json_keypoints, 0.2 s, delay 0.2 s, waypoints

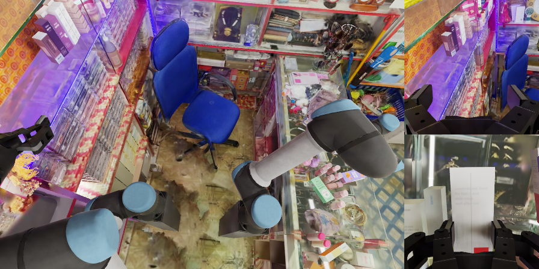R 402 -751 93, -1 1 -100, -99 -12 1, 38. L 46 396 743, 86 28 -43, 26 -96 -11, 85. Camera -135 6 1122, 46 3 -89, 11 -99 2
{"right": {"points": [402.5, -752.0, 213.0, 430.2, -747.7, 92.8, 372.8, -754.5, 93.3]}, "left": {"points": [-56.9, 361.9, 795.5, 59.4, 345.4, 737.6, 32.2, 446.0, 749.4]}}

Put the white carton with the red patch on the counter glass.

{"right": {"points": [373.0, -769.0, 209.1, 401.1, -765.3, 89.0, 343.7, -773.0, 89.3]}, "left": {"points": [-56.8, 362.0, 795.3, 59.5, 345.6, 737.3, 32.3, 446.2, 749.1]}}
